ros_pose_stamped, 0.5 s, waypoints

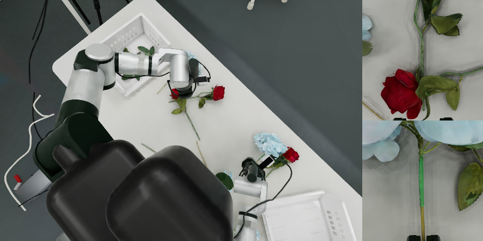R 386 -255 42, 49 -3 -87, -5 -100 1, 3. L 384 234 157, 9 -7 -99, -55 -83 1, 24. Camera 153 20 1056, 13 13 -98, 72 -69 0
right_pose: {position: {x: 0.3863, y: -0.2551, z: 0.0417}, orientation: {x: 0.966, y: -0.022, z: 0.256, w: 0.011}}
right_gripper: {position: 0.0028}
left_pose: {position: {x: 0.3842, y: 0.2340, z: 0.1570}, orientation: {x: 0.956, y: -0.289, z: 0.051, w: 0.020}}
left_gripper: {position: 0.0242}

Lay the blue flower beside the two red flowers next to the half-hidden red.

right_pose: {position: {x: 0.3883, y: -0.2518, z: 0.0351}, orientation: {x: 0.965, y: -0.019, z: 0.260, w: 0.007}}
right_gripper: {position: 0.0000}
left_pose: {position: {x: 0.3842, y: 0.2340, z: 0.1570}, orientation: {x: 0.956, y: -0.288, z: 0.051, w: 0.020}}
left_gripper: {position: 0.0238}
